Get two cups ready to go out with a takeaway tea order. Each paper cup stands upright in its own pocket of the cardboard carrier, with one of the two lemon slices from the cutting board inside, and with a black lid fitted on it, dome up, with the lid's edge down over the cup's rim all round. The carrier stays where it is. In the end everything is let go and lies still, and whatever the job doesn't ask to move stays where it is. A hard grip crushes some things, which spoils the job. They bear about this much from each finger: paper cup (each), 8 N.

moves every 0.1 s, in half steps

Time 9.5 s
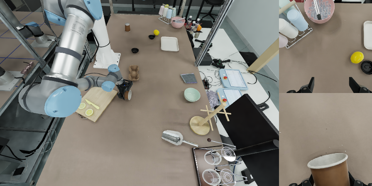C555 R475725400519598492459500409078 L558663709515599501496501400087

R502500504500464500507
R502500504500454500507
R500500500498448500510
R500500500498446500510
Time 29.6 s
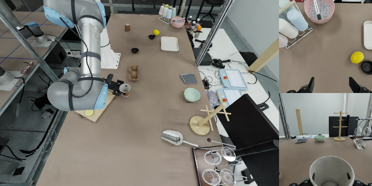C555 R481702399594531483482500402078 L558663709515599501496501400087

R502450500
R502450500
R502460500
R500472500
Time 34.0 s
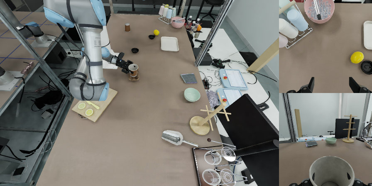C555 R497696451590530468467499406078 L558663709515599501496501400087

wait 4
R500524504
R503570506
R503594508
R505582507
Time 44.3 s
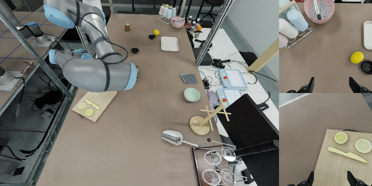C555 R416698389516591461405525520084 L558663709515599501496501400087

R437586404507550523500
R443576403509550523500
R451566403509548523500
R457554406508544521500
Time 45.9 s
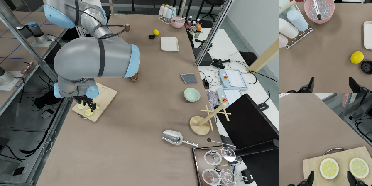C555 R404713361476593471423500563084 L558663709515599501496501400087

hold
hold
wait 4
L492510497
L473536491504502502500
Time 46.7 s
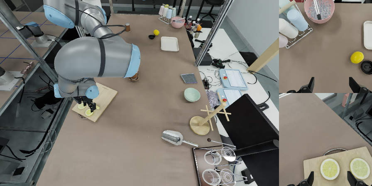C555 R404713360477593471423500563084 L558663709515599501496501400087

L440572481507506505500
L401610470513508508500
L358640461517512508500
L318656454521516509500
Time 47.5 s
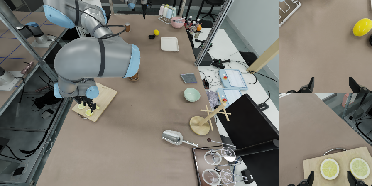C555 R404713361477593471423500563084 L525691701510599512485513402087

L287544458506520501500
L284516456502520498500
L296488453498520498500
L320464454494518499500
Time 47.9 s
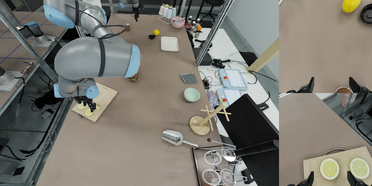C555 R404713361477593471423500563084 L499695696511598513477515404087

L350450456490514499500
L384446460490512501500
L419454468492508501500
L450466478494506501500
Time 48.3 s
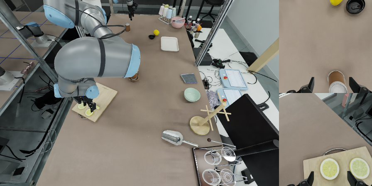C555 R404713361477593471423500563084 L484690691512599509472512405087

L473480487
L487488492
L494494497
L496496498
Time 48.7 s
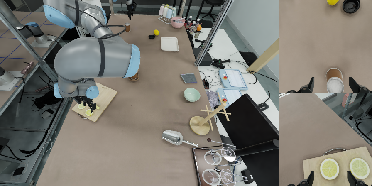C555 R404713361477593471423500563084 L482688690512599508471511405087

hold
hold
L492506499
L474520497502496504500
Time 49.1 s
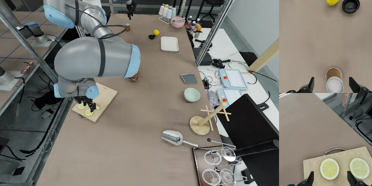C555 R404713361477593471423500563084 L481688690512599507471511405087

L448536496505494509500
L422550495506492515500
L406556495508490517500
L404554496508492517500
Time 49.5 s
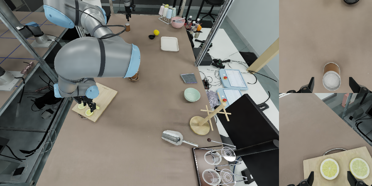C555 R404713361477593471423500563084 L473693689506599510473511404087

L420544498506494515500
L443530501505496511500
L468518502503498506500
L484510502
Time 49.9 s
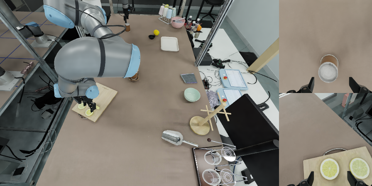C555 R404713361477593471423500563084 L465697688501599512474512404087

L492506503
L498502504
L498502504
hold
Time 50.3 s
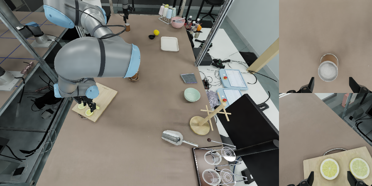C555 R404713361477593471423500563084 L465697689501599512474512404087

hold
hold
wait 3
L503508504498500500500
L510524513494500499500
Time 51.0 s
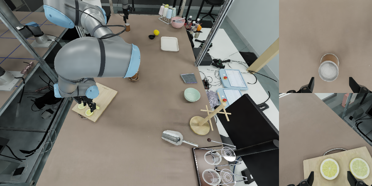C555 R404713361477593471423500563084 L464698689501599512474512404087

L514532518492500501500
L513530512492500501500
L509522507494500499500
L506512503
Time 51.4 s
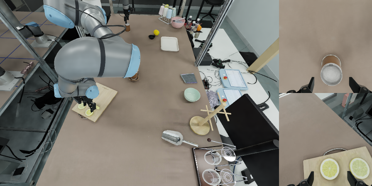C555 R404713361477593471423500563084 L466701691501600510474510404087

L504506500
L502504498
L500502496
L500502496
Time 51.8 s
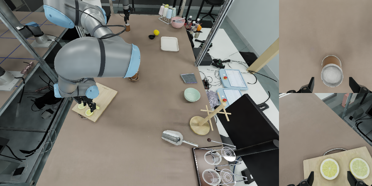C555 R404713361477593471423500563084 L466701691501600509475509404087

hold
hold
hold
L500530502494500501500
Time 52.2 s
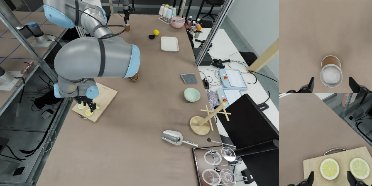C555 R404713361477593471423500563084 L466702691501600509474509404087

L500586500486500502500
L500614500479500504500
L500600498484500502500
L498572498488500503500
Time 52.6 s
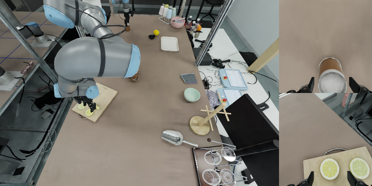C555 R404713361477593471423500563084 L466712691500600502474502403087

L498542498494500501500
L500520500
L500510500
hold
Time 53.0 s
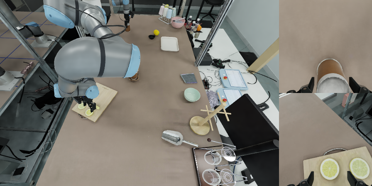C555 R404713361477593471423500563084 L466716691500600500474500403087

hold
hold
hold
hold
L500498500500500500488
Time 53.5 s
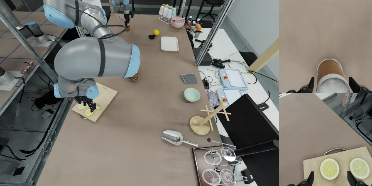C555 R404713361477593471423500563084 L466716691500600500474500403087

L500498500500500500488
L500498500500500500488
hold
hold
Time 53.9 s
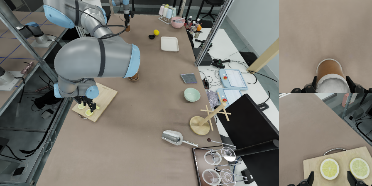C555 R404713361477593471423500563084 L466716691500600500474500403075

hold
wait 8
L500500502508500497500
L500498502519500494500
L500496502527500491500
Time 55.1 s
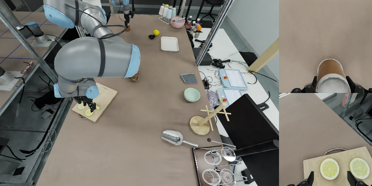C555 R404713361477593471423500563084 L466716691501600503475503403075

L500494502533500490500
L498488496544500489500
L495482487550500486500
L494476479556500485500
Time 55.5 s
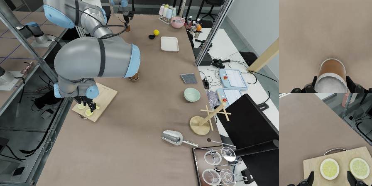C555 R404713361477593471423500563084 L466715691505598520475521405075

L493472475560500483500
L492472469562500483500
L492472465562500483500
L490474463564500484500
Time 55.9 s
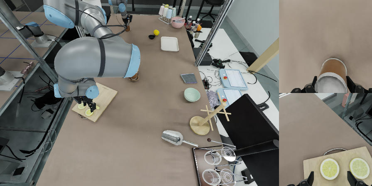C555 R404713361477593471423500563084 L465712688511589545478546414075

L491474461564500484500
L491478461560500485500
L491480461556502485500
L491484461552502486500
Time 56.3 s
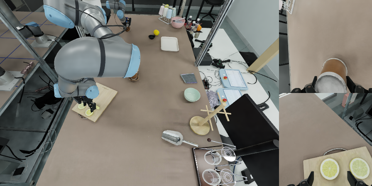C555 R404713361477593471423500563084 L464710684517573566482568429075

L491486461550502486500
L489490458540500489512
L489494456531500492512
L488498452523500493512
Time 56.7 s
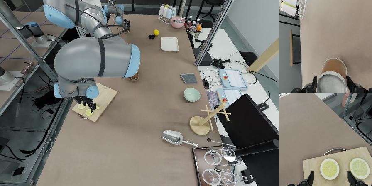C555 R404713361477593471423500563084 L463709680520559578485580442081

L489500458517500496512
L489504458510500497500
L487508458506500499500
L487512456
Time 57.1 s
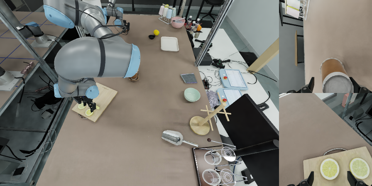C555 R404713361477593471423500563084 L462709675521555581486584447087

L487518456
L487524456
L489528460
L489516460
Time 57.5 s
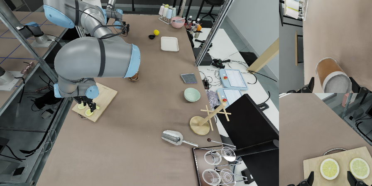C555 R404713361477593471423500563084 L461711670521554581486584447087

L489504460
L489490458
L490486465
L490482463
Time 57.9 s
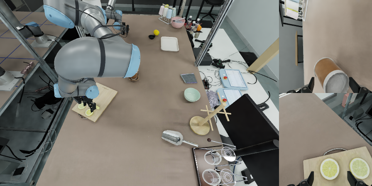C555 R404713361477593471423500563084 L460711666521554581486584448087

L488478462
L489476460
L489476460
L492470469498498500500
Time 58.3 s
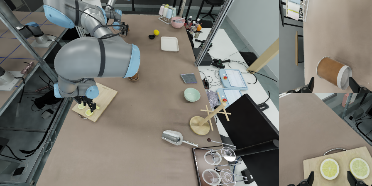C555 R404713361477593471423500563084 L459708662521554581486584448087

L492464479496494498500
L495460487495492495500
L497456492493490495500
L498452496493488493500
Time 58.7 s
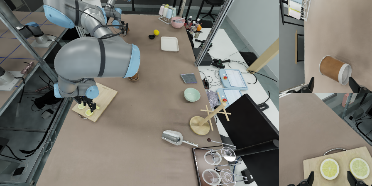C555 R404713361477593471423500563084 L458704660520555581489583446087

L500450498493488493500
L500450498493488493500
L500456498493490495500
L500468500495492495500
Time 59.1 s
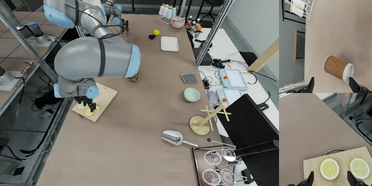C555 R404713361477593471423500563084 L458698659517557580494582443087

L500478500496496498500
L500488500
L500494500
hold
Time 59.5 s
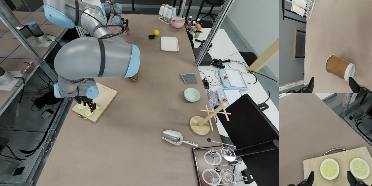C555 R404713361477593471423500563084 L458696659517558580495581442087

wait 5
L498502500498498498500
L500508500493490493500
L500516502486480486500
L502524502477468477500
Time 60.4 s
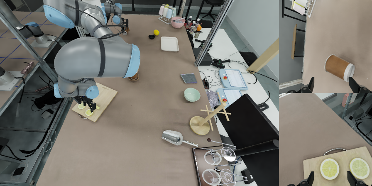C555 R404713361477593471423500563084 L458697659516560579499580440087

L505530505469454470500
L508534503462442461500
L510536501455430456500
L512532497451420452500
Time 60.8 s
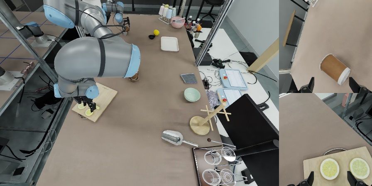C555 R404713361477593471423500563084 L458701660508569572525568431087

L515526494447412451500
L517518490447408451500
L518506486447404455500
L518494484449404458500
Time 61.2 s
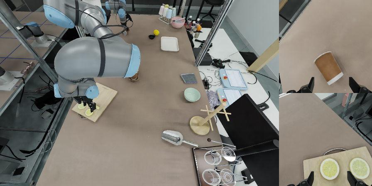C555 R404713361477593471423500563084 L460704659500583556562544435087

L518484482450406464500
L517476480453412468500
L517470480459420473500
L514468482464430480500
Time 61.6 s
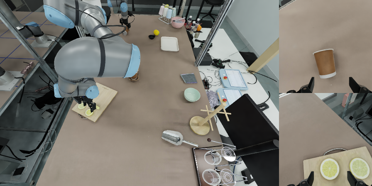C555 R404713361477593471423500563084 L462702657495592538587523457087

L512468483472442484500
L507474489479458489500
L505482493487472494500
L502490496492484497500
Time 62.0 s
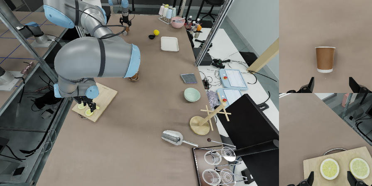C555 R404713361477593471423500563084 L463699655493596527595514473087

L502494498496492498500
hold
hold
hold
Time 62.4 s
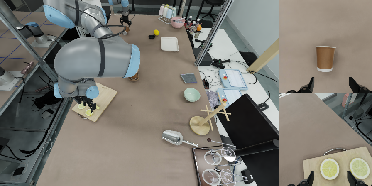C555 R404713361477593471423500563084 L463698655493596526596513476087

L497506508500502498500
L489518527499508494500
L480528550496512485500
L475534572492518481500
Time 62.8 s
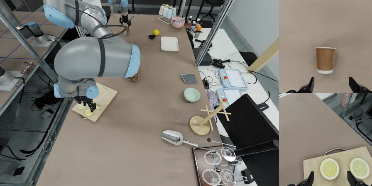C555 R404713361477593471423500563084 L462700657496597525596510473087

L477528576488518478500
L482520564488516482500
L491510545490512487500
L495506528493508493500
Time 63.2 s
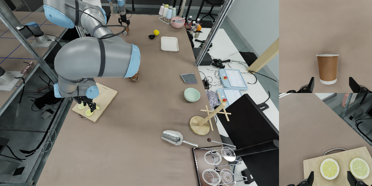C555 R404713361477593471423500563084 L460702665506598521594502467087

L498504516497504496500
L499502510
L497502506
L498502504
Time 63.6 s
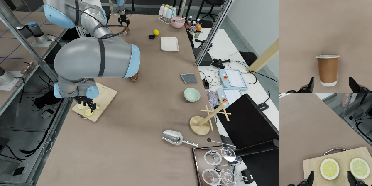C555 R404713361477593471423500563084 L460702666507598519594500466087

L498502504
hold
hold
hold
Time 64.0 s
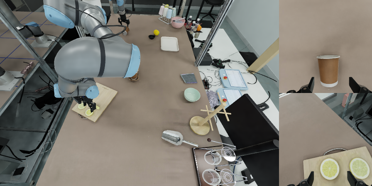C555 R404713361477593471423500563084 L459703667507598520594500466087

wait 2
L501526508
L505582525500496500500
L508636537500492500500
L510650537500490500500
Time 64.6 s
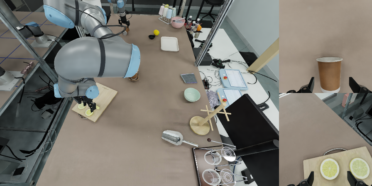C555 R404713361477593471423500563084 L460710670507598520594500467087

L507620527500492500500
L506580515
L503544506
L502522500
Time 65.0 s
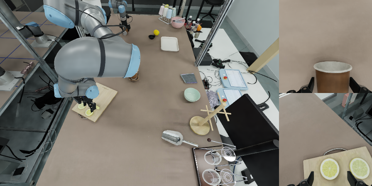C555 R404713361477593471423500563084 L460722673506598521595500469087

L500510498
L500504498
hold
hold
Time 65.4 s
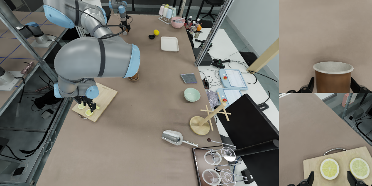C555 R404713361477593471423500563084 L460723673506598520595500470087

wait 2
L500502498498498500490
L498506498500498500490
L498506498500498500490
L498506498
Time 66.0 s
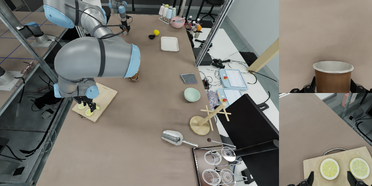C555 R404713361477593471423500563084 L460723672506598520595500470078

L503502512
L507500525504500498500
L507498527
L510496535508500499500
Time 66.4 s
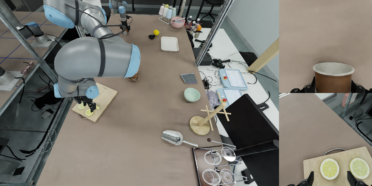C555 R404713361477593471423500563084 L461724673507598521596500471077

L511494542510500497500
L513488544521500494500
L513484546531500492500
L513476542542500487500
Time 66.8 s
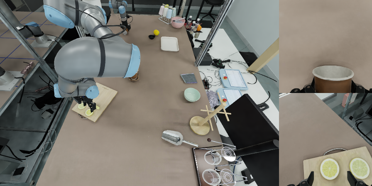C555 R404713361477593471423500563084 L462723678508596528596500471077

L512472538550500484500
L508468531556502483500
L507464527561502481500
L507462525563502481500
